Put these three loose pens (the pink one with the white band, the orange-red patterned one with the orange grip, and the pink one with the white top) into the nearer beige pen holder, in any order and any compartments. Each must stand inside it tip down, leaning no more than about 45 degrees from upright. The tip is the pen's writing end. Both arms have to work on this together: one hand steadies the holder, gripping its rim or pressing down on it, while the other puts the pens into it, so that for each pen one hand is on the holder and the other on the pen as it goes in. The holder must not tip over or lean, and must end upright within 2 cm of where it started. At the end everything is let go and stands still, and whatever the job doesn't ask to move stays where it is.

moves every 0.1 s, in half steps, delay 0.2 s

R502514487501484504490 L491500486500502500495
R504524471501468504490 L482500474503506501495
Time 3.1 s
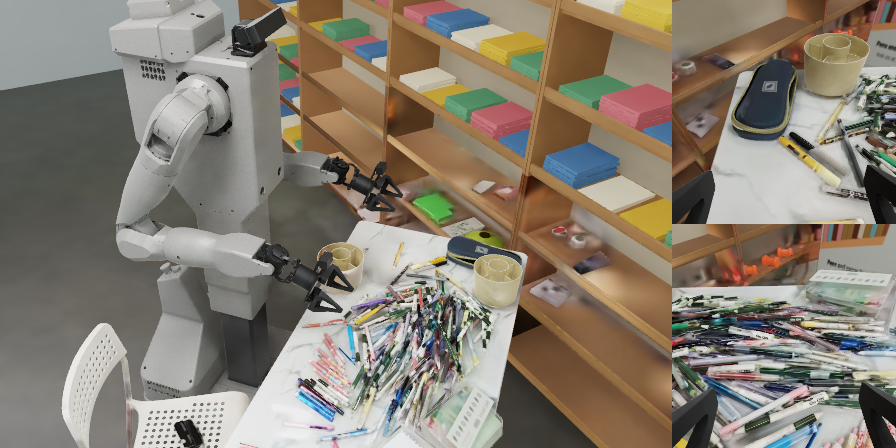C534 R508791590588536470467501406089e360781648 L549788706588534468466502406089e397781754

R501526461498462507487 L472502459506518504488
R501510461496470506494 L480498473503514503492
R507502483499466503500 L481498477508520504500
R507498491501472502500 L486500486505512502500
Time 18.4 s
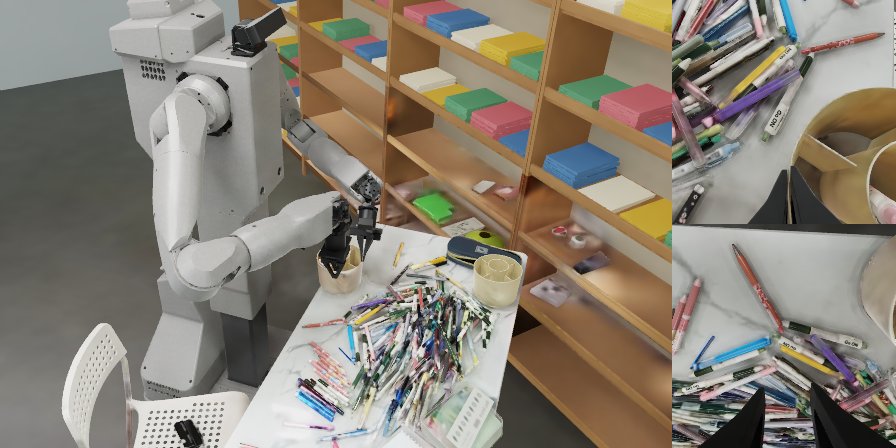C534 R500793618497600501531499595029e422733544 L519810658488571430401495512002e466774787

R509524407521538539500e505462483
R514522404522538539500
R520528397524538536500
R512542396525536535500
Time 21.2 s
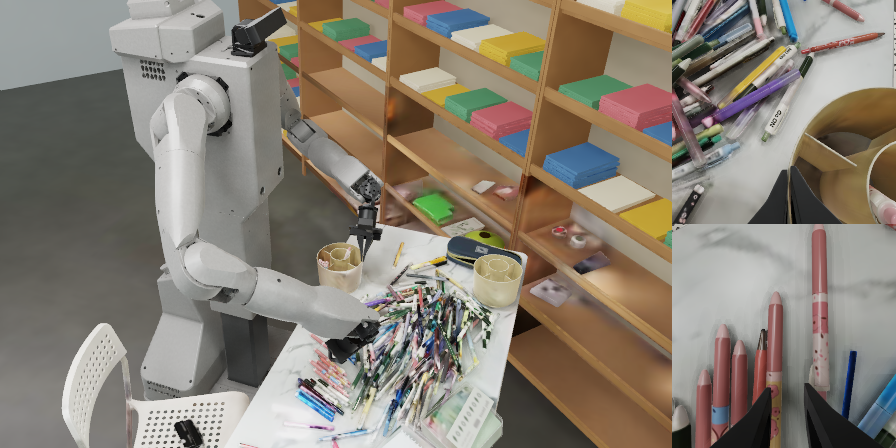C534 R498831579463586535571502570020e423733544 L519810658488571430401495512002e466774787

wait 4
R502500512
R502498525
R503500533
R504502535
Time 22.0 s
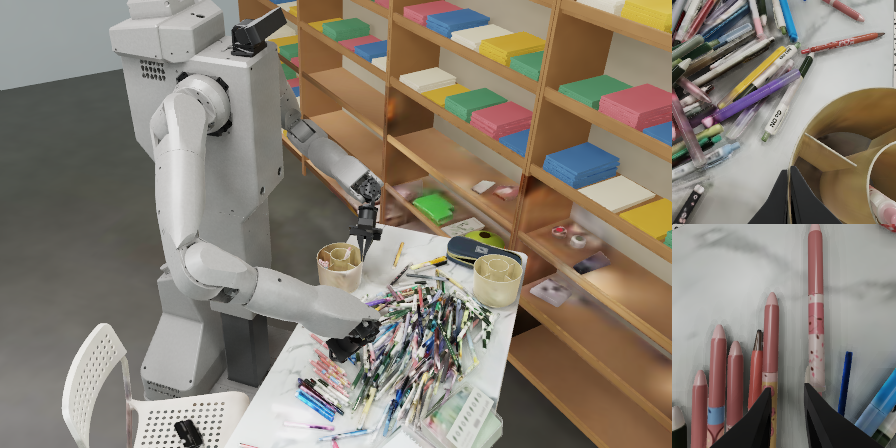C534 R498831580464586535571502570020e424733544 L519810658488571430401495512002e466774787

R502508523
R498514511
R497520503
R496520501
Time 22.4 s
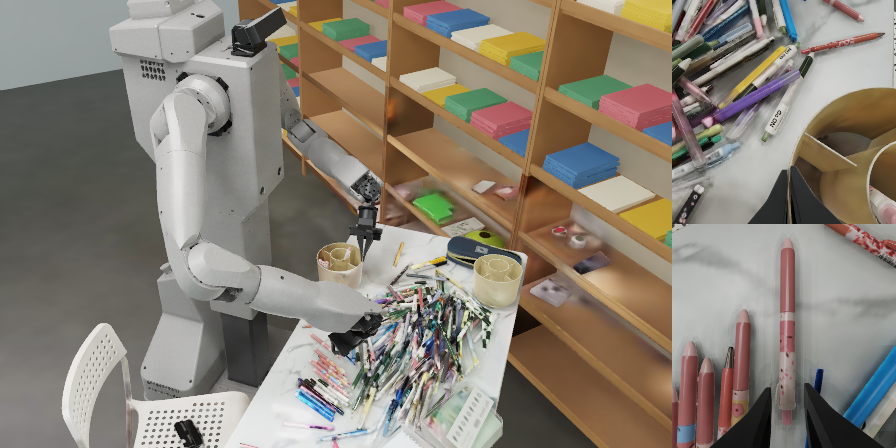C534 R500831585464587535571501571020e425734545 L519810658488571430401495512002e466774787

R497518499
R496516501
R498510501
R496506501
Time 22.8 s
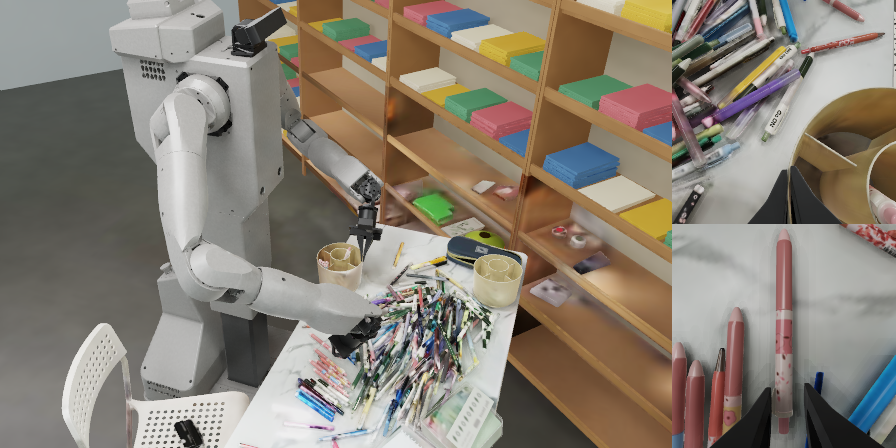C534 R500834585464587535571501570020e426736546 L519810658488571430401495512002e466774787

R496502499
R496502499
R496502499
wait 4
R500500500500500500480
R500500500500500500480
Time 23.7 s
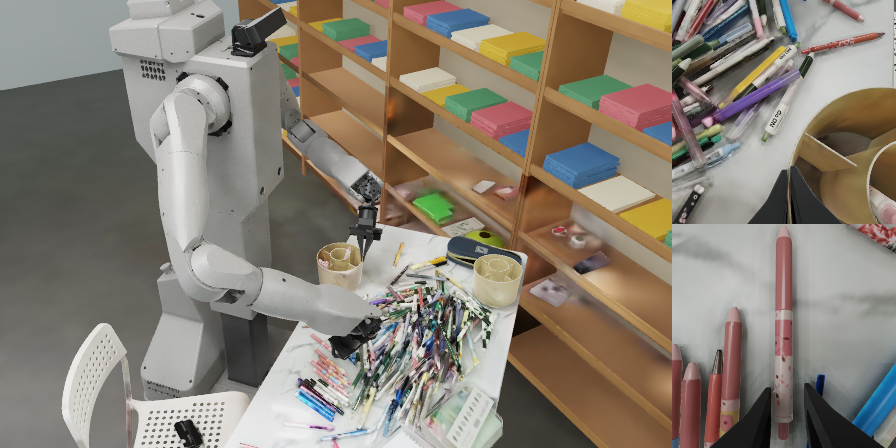C534 R500835586464587535571501570020e426736547 L519810658488571430401495512002e466774787

R501500502501500497491
R503500501501500497492
R502502499500500500492
R502502499500500500492
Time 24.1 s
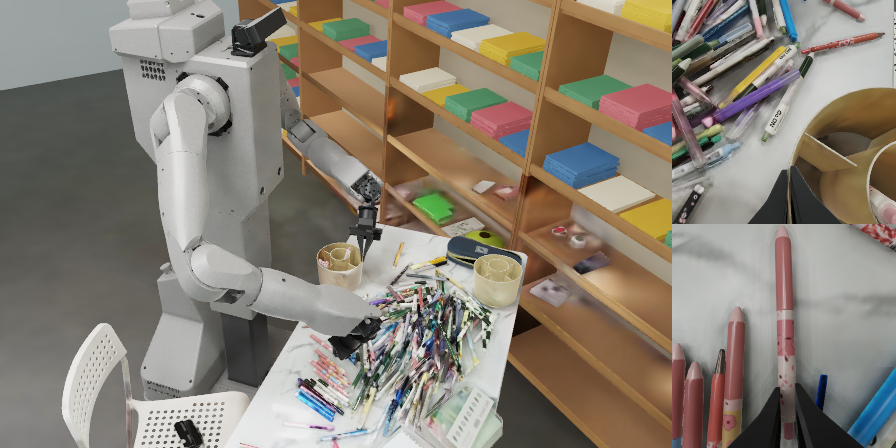C534 R500835585464587535571501570009e426736546 L519810658488571430401495512002e466774787

R501468504
R499438504
R499394515494494496492
R507366512489488487492
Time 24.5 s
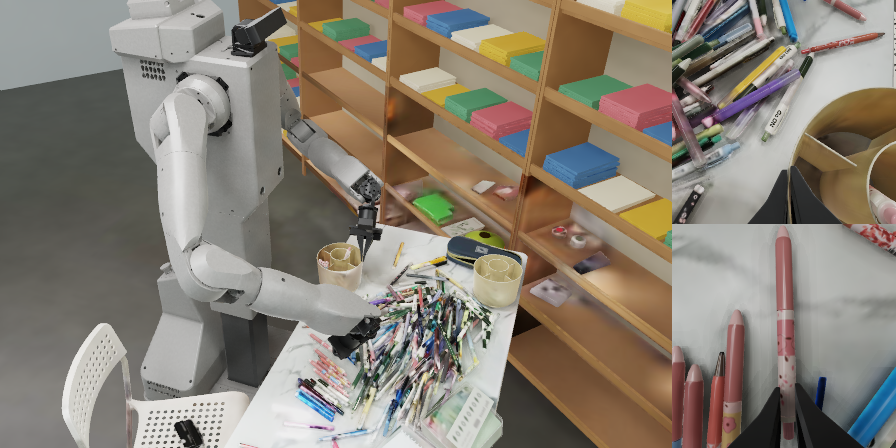C534 R499833587464586535571501571009e425735546 L519810658488571430401495512002e466774787

R509362526480474473492
R508374535472464463492
R500396549472458459492
R498414554477456459492
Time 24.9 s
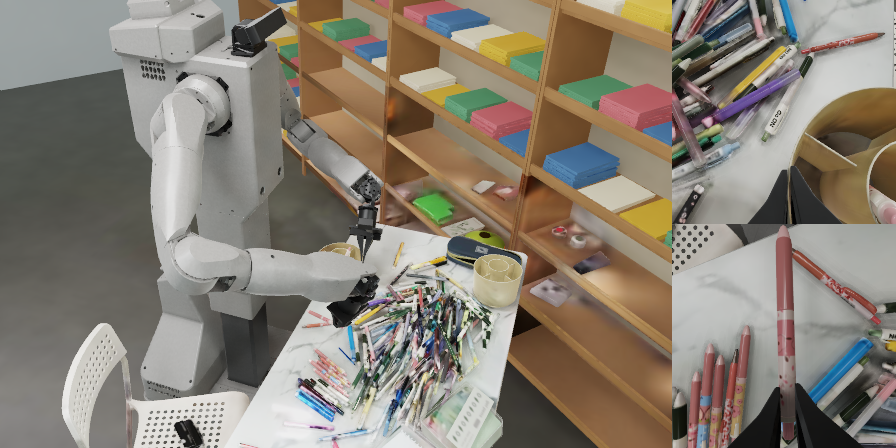C534 R500810591471593522562501579009e421726540 L519810658488571430401495512002e466774787

R499426556480458456492
R501426561482458456492
R498430565486458454492
R502436570489458453492
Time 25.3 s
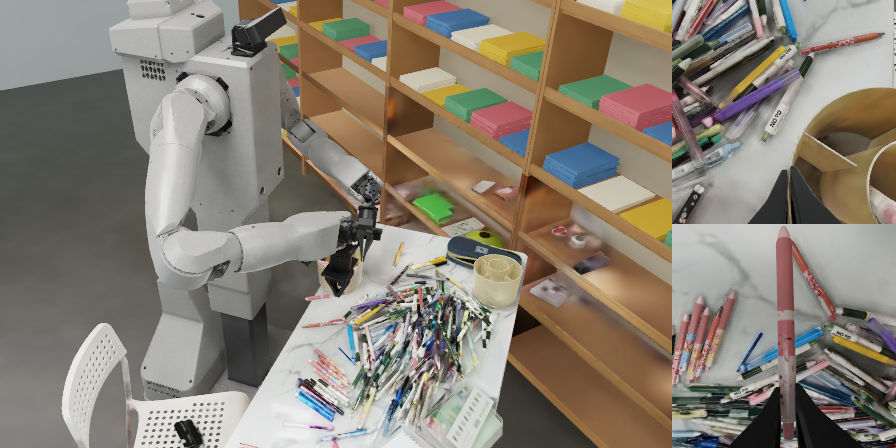C534 R501794603497600500535501594009e417721538 L519810658488571430401495512002e466774787

R501442574494458453492
R498450577496458455492e471516502
R497458582500458453492e467520503
R494466585505458454492
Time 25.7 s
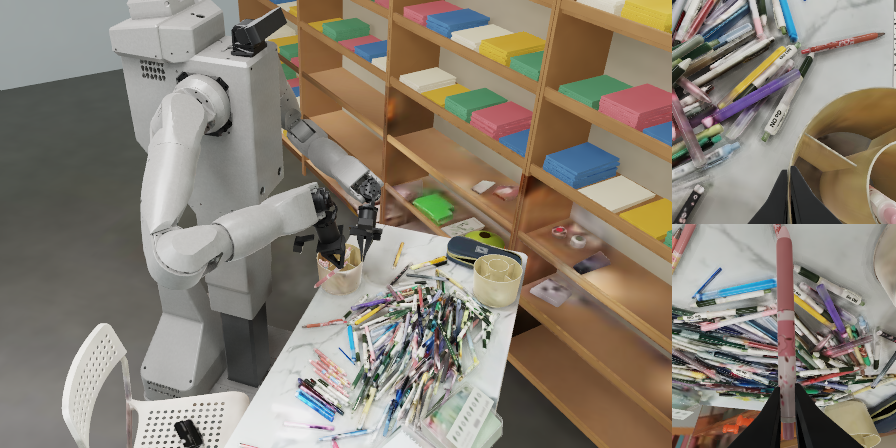C534 R503781617533594498506500600009e414721537 L519810658488571430401495512002e466774787

R495472591508458457492
R502472593510460456492
R513478612512466462492
R518488627511472471492
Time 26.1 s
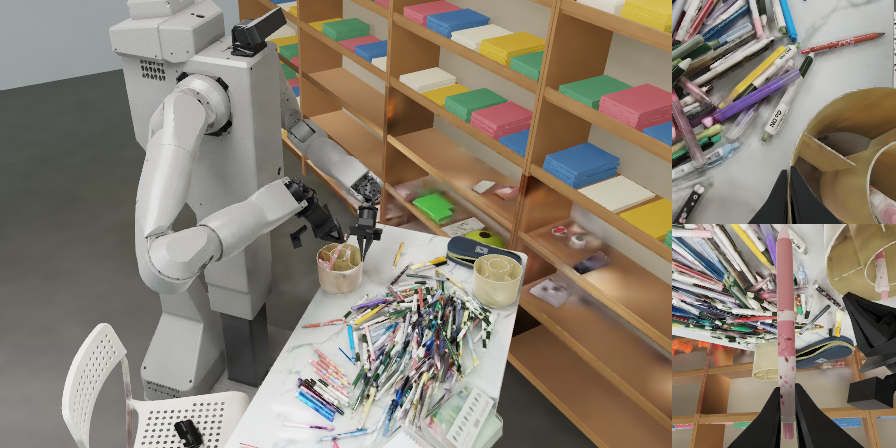C534 R505772637564575519471500596009e411726539 L519810658488571430401495512002e466774787

R524498625509484484492e572586553
R527506605504494494492e575586560
R515510558
R506504528
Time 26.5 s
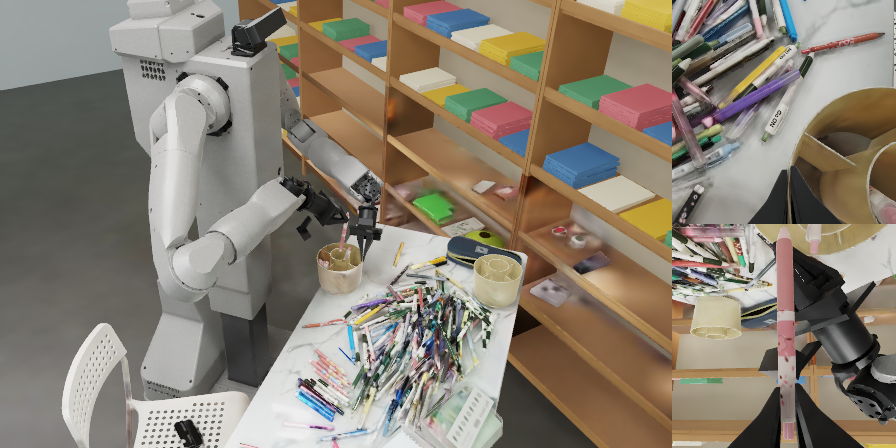C534 R508771657570564531460501591009e417734544 L519810658488571430401495512002e466774787

hold
R502502493
R500502494
R502500493
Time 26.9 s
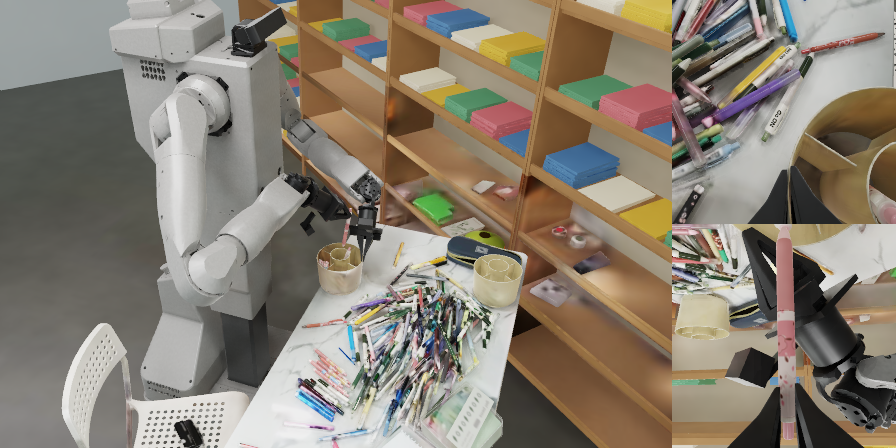C534 R509772663570564532459500591009e422741548 L519810658488571430401495512002e466774787

R501500496
hold
hold
hold
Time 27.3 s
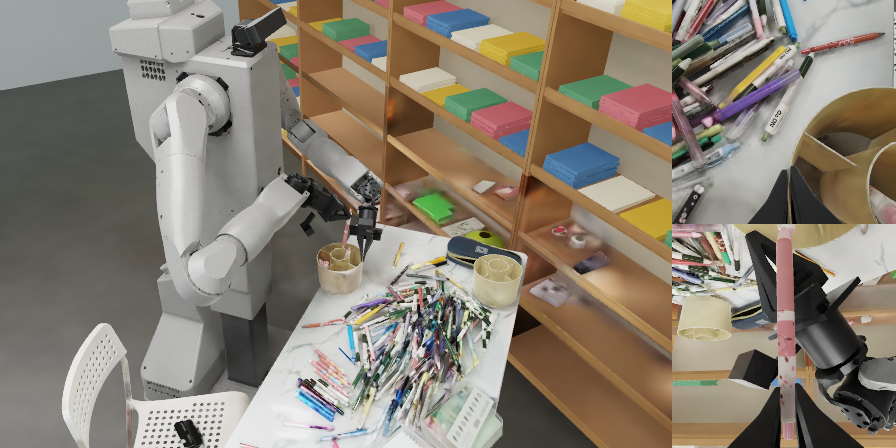C534 R509773662570565531459500591009e422741548 L519810658488571430401495512002e466774787

R502518499
R502536499
R497560497
R490578497
R484586497
R485584495
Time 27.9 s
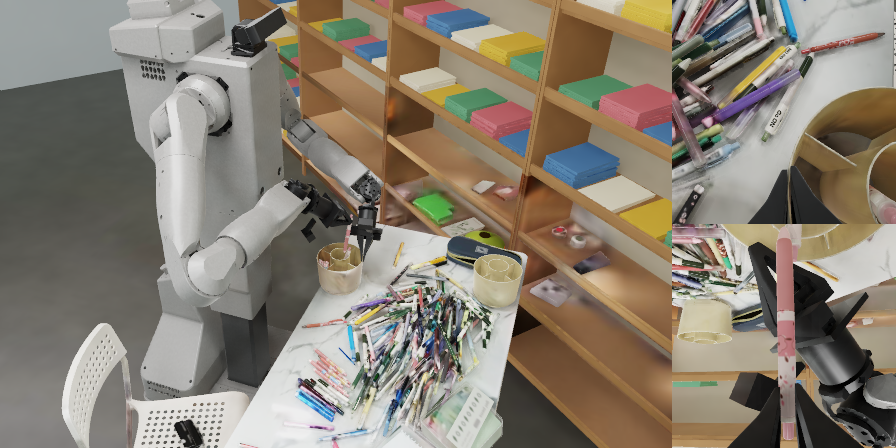C534 R510779662570564531459501591009e421742549 L519810658488571430401495512002e466774787

R487582494
R487580494
R488566496e471524513
R489552498e472522512
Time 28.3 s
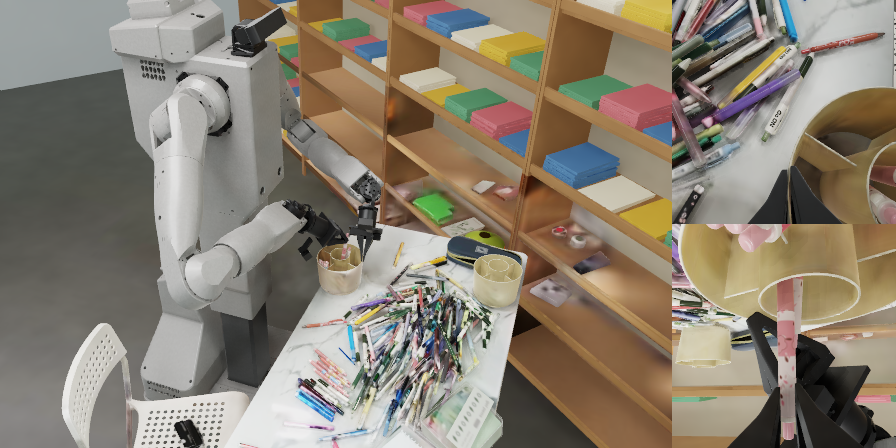C534 R507795661570564531459501591009e416745550 L519810658488571430401495512002e466774787

R490532501503500501515
R493516505502500499515
R501502502499500498513
hold
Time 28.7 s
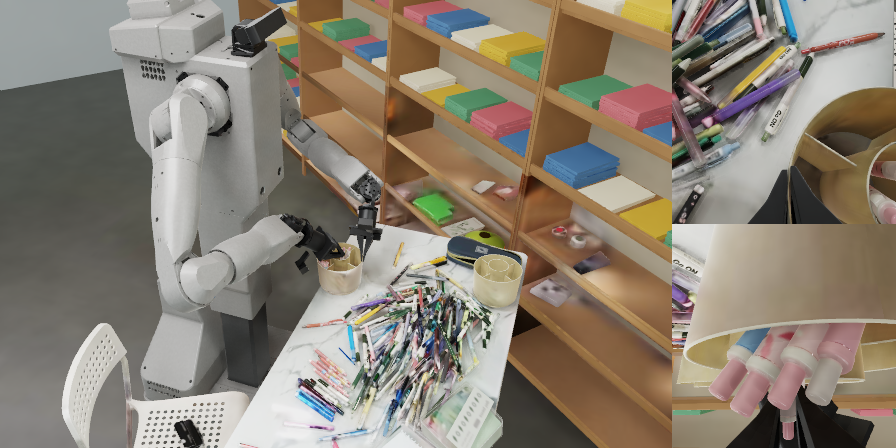C534 R505805659569565531460500591015e412748551 L519810658488571430401495512002e466774787

hold
hold
hold
R489472493
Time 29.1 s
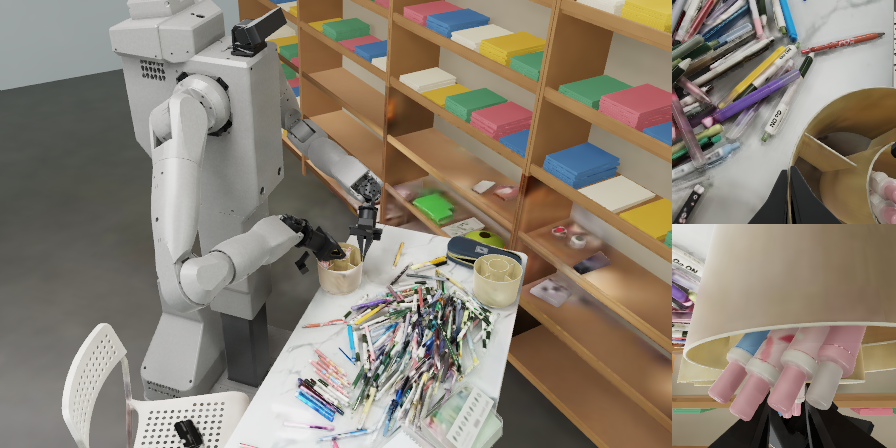C534 R505805659570565530460501591022e412747551 L519810658488571430401495512002e466774787

R480444486
R472428457492502518505
R473430420480508533505
R489450410472512542505
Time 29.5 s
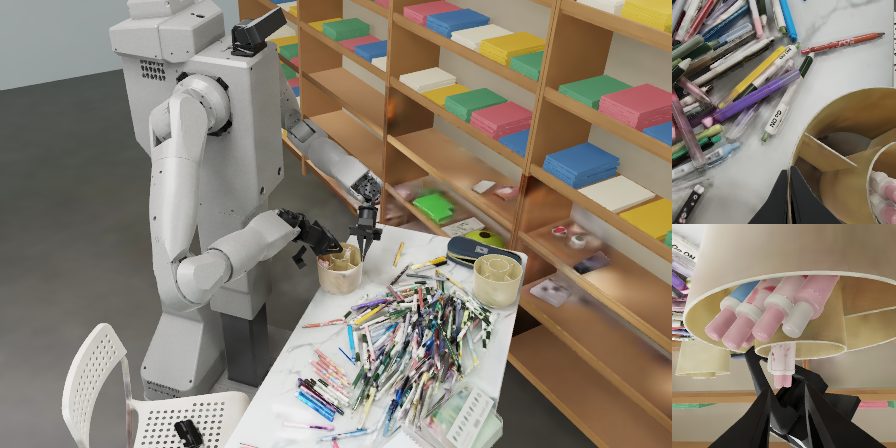C534 R501799659568567531459500591022e411745549 L519810658488571430401495512002e466774787

R496476418470512547500
R498506430471512555505
R500516434472512557500
R504526433470514560505e601468504
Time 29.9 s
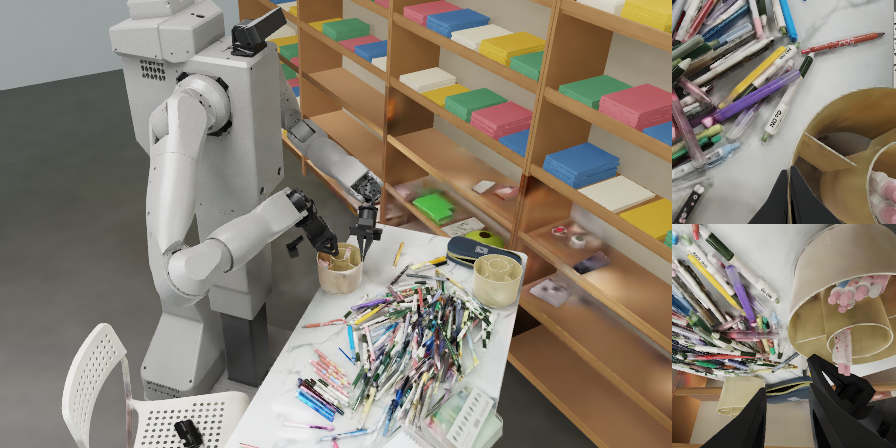C534 R498791642546588511467505594027e414738545 L519810658488571430401495512002e466774787

R508532429470518564500e618450502
R510540422467520569505e634438507
R515546416464524577500e646432516
R517566411463526579500e648438528
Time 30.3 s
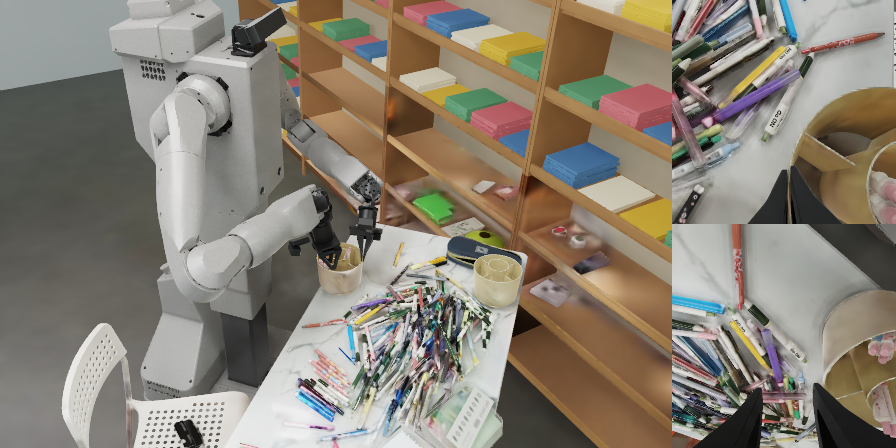C534 R496798631512599494473509596033e428735547 L519810658488571430401495512002e466774787

R520584408463526581500e646448541
R524596424471520561500e613474542
R530600442481514536500e574502539
R526558472491506512500
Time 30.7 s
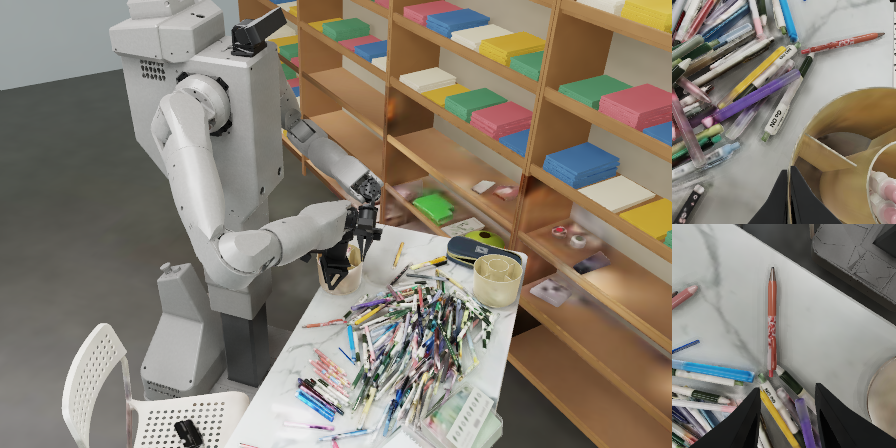C534 R495809621477595481479514597034e442730549 L519810658488571430401495512002e466774787

R502520499
R496502506
hold
hold
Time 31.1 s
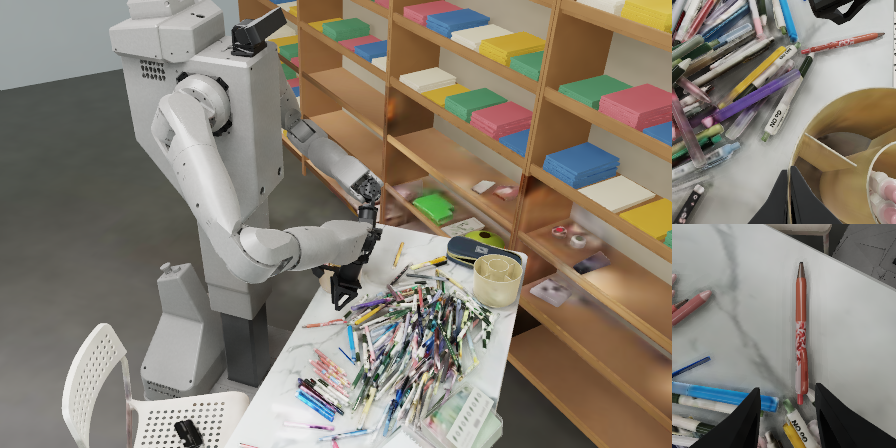C534 R499819615467591475481519596034e450730554 L519810658488571430401495512002e466774787

R496500501
hold
R503522501501500502492
R509542501500500500492
R508560499500500500494
R503566503
R499558504
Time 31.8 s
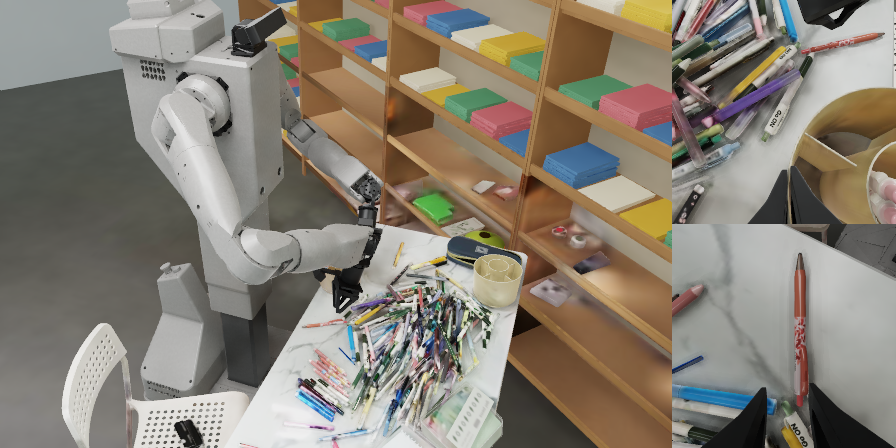C534 R501823615467591476482518597026e450732555 L519810658488571430401495512002e466774787

R498546501
R501528502
R503516501
R503506501
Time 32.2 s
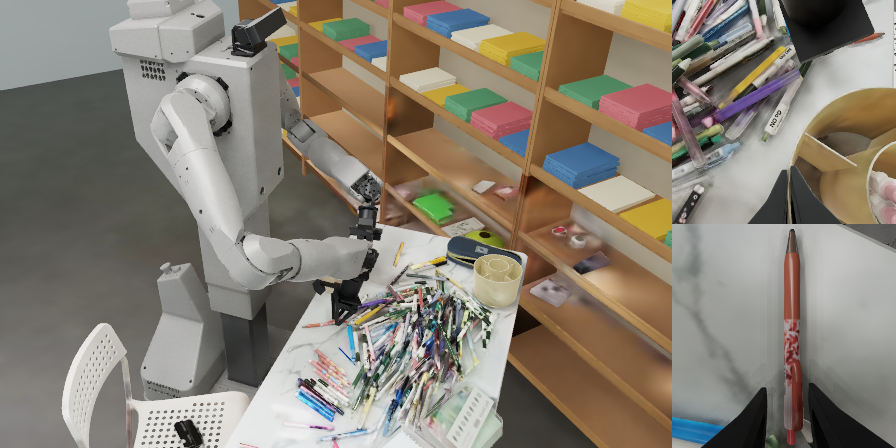C534 R500834615465591477481518597026e450738558 L519810658488571430401495512002e466774787

R504504501
R504504501
R504504501
R504504501
R504504501
R504504501
R504504501
R504504501499502498474
R504504501499502498474
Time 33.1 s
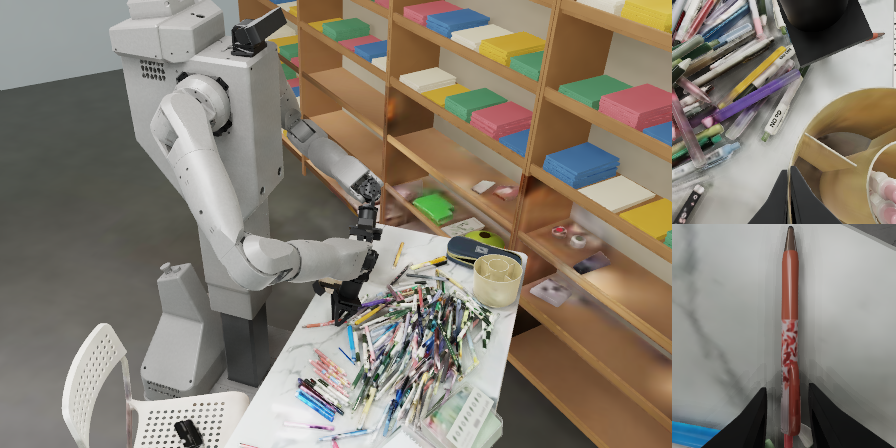C534 R500835616465591477480517597026e449739559 L519810658488571430401495512002e466774787

R504502494497500497487
R502502495497500499493
R501502497497500499493
R501500497498500501493
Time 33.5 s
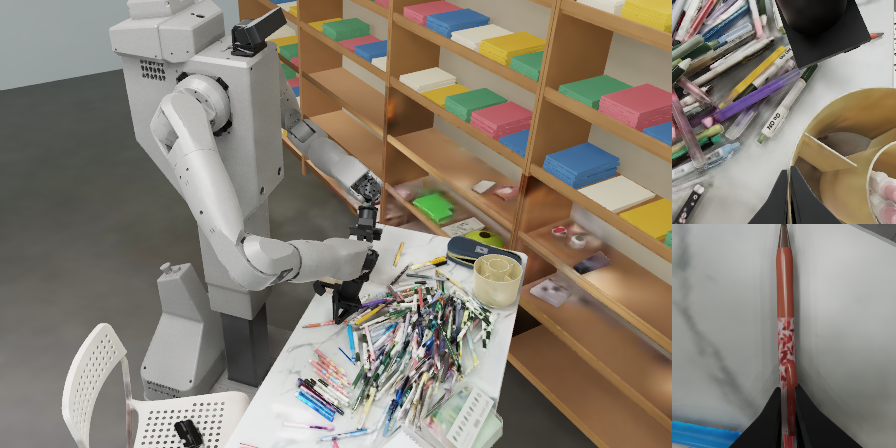C534 R500835616466591477481517597008e450739559 L519810658488571430401495512002e466774787

R502468499
R503436501
R506392511506496487493
R513364512510492473493
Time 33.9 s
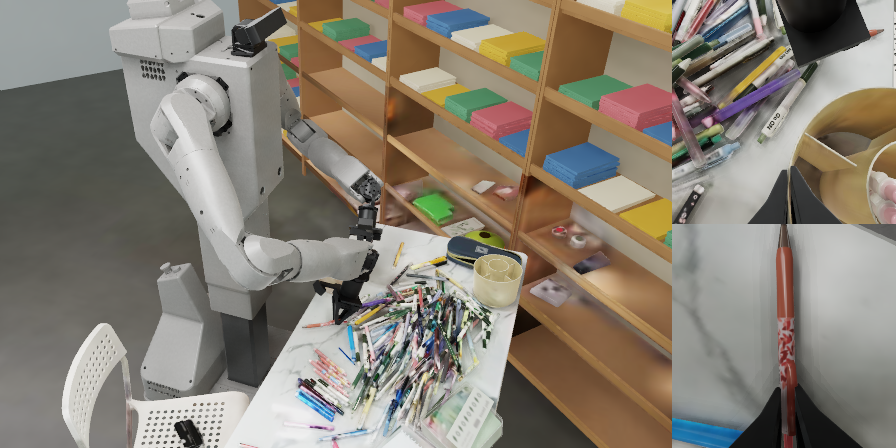C534 R499833616465590476481519596008e449738558 L519810658488571430401495512002e466774787

R512366515516486456493
R504382518519482446493
R491400529525482444493
R479412537526482448493
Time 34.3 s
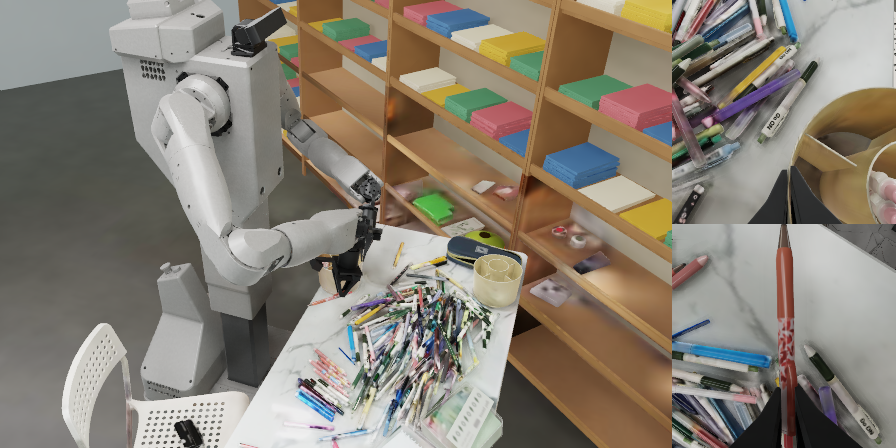C534 R506805620496598482477516596008e441728548 L519810658488571430401495512002e466774787

R481420543526484448493
R488420549525484446493e419470465
R490424561528484447493e431472474
R496422565528484447493
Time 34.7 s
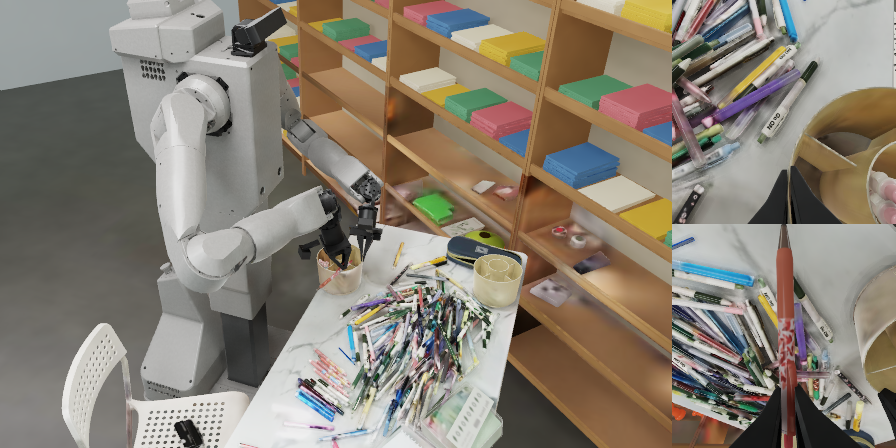C534 R505790628531595499471510595008e425726541 L519810658488571430401495512002e466774787

R503430573529488445493
R495448587532486448493
R489470612529488458493
R494480630525490463493
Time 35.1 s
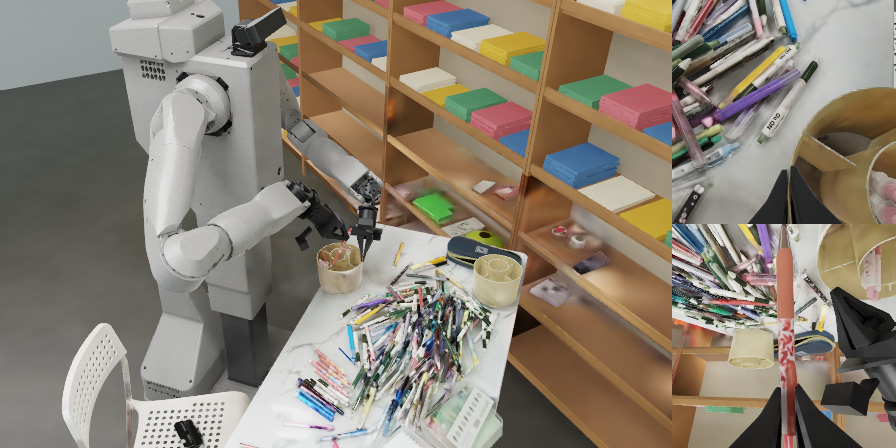C534 R507774641566572521464505593008e415725539 L519810658488571430401495512002e466774787

R498494630516492479493e546602562
R497508616509494495493e548600568
R497510569e528566547
R494510536
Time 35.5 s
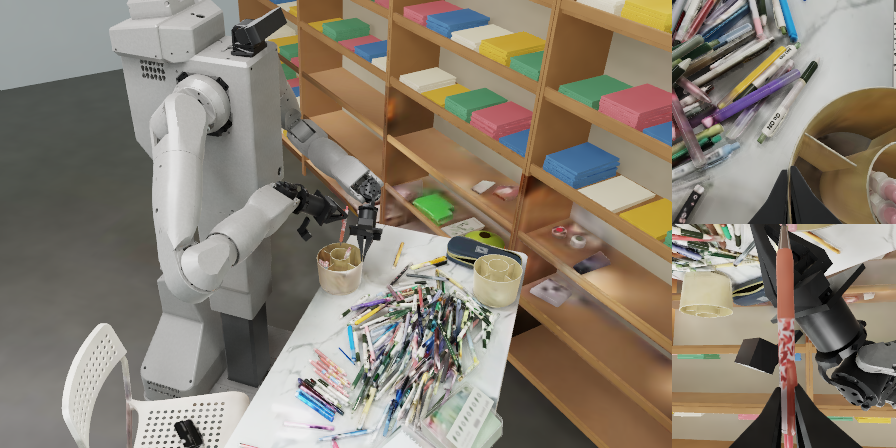C534 R507771662578553533460501592008e419736545 L519810658488571430401495512002e466774787

R494502513
hold
hold
hold
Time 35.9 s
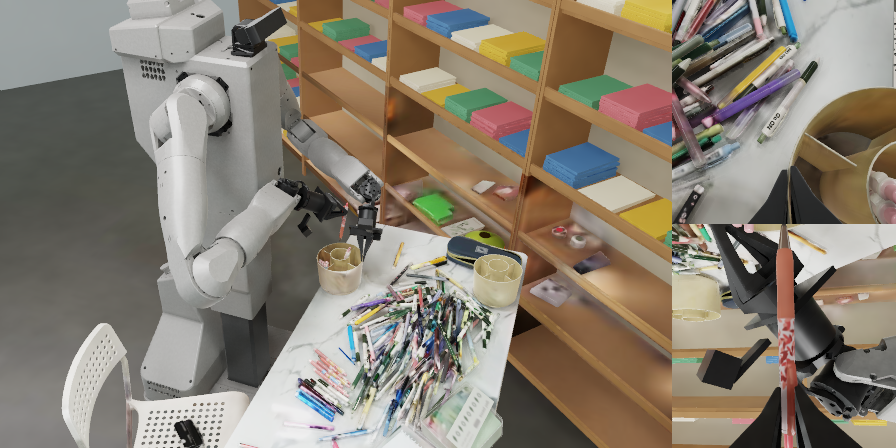C534 R507773669577553534460500592008e421744550 L519810658488571430401495512002e466774787

R497516499
R499536498
R495560498
R490582495
R483588495e457526511
R485586493e456528514
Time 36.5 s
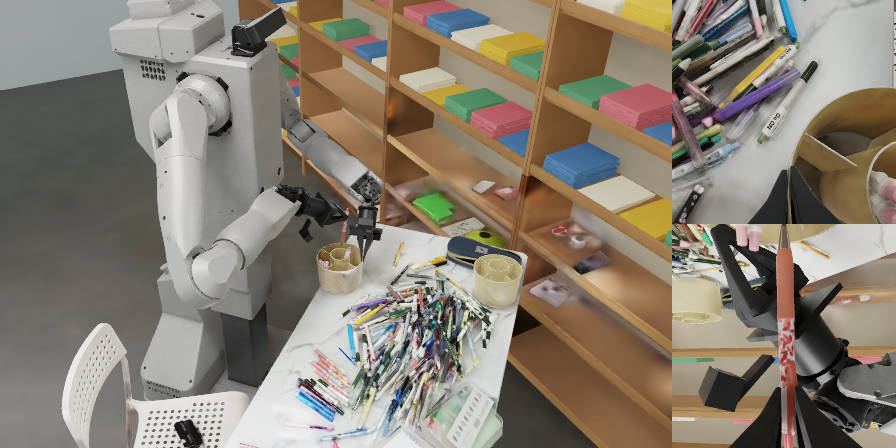C534 R507779668578552534459501591008e420745551 L519810658488571430401495512002e466774787

R481588494
R480588497
R486568497
R491552499
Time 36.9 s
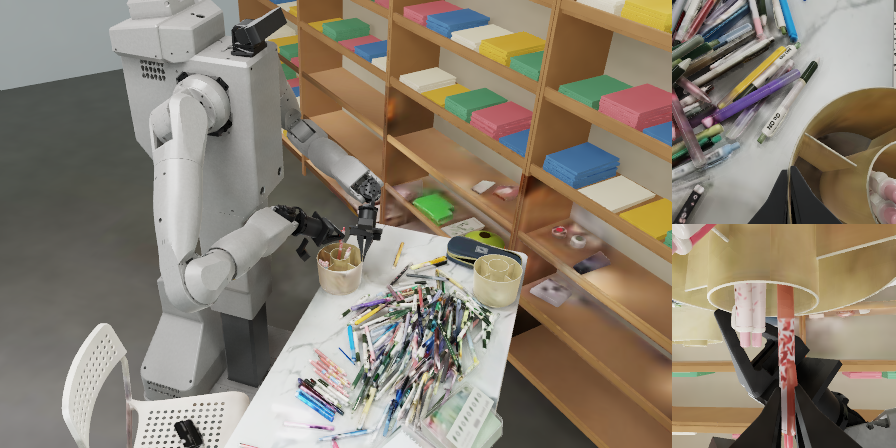C534 R504796667578553534459501591008e413749552 L519810658488571430401495512002e466774787

R494528500503498501516
R496510506502498499516
R499500504502500499513e491508505
Re491508505
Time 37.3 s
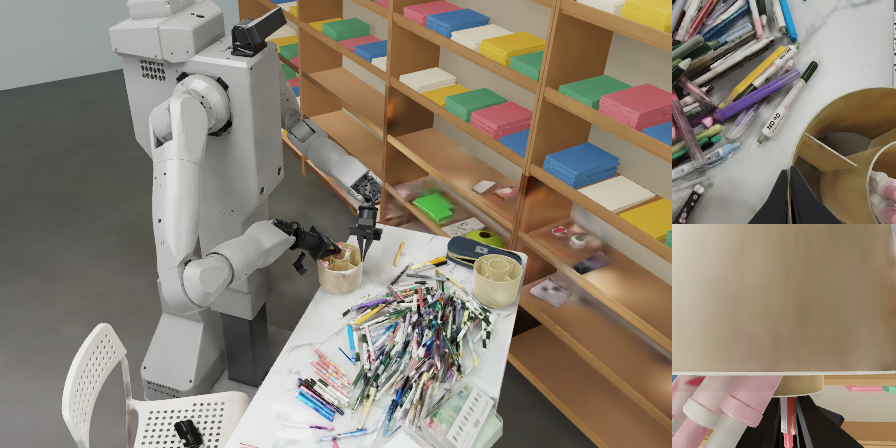C534 R502806665577554534459501591014e411750553 L519810658488571430401495512002e466774787

R495502504
R494504506
hold
hold
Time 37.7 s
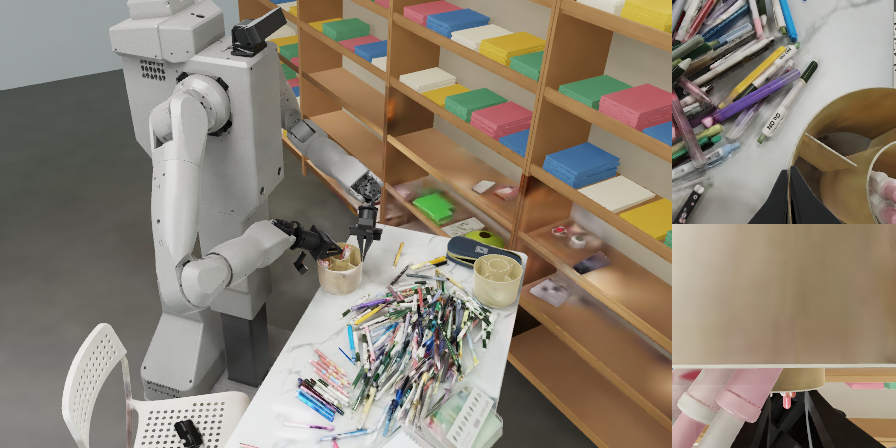C534 R503805665578553534460501592021e410751554 L519810658488571430401495512002e466774787

R492482496 L500500500500500500523
R484466491 L500500500500500500523
R475446479 L499498498500500500518
R474438463 L500496500
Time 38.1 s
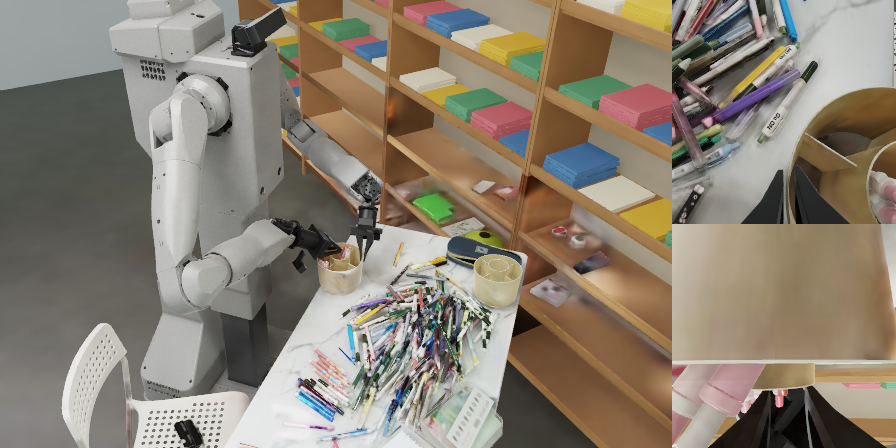C534 R501804666577553535459500591021e409750553 L519810658488571430401495512014e466774787

R472438451 L501474502
R475438443 L503454508
R476448434 L504432522
R477454430 L510426541
